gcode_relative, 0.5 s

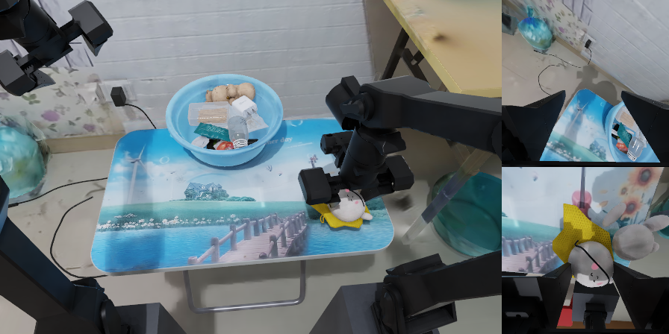R 202 -191 63, 0 0 -100, 9 -100 0, 51. L 430 294 236, 55 9 -83, 51 -82 25, 86. Camera -97 9 578, 61 -4 -79, -8 -100 -1

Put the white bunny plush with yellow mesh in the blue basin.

T1 G91 G1 X21.9 Y24.8 Z37.5 A2.1 B-4.2 C3.3 S45.1
T2 G91 G1 X0.0 Y0.0 Z0.0 A0.0 B0.0 C0.0 S86.0
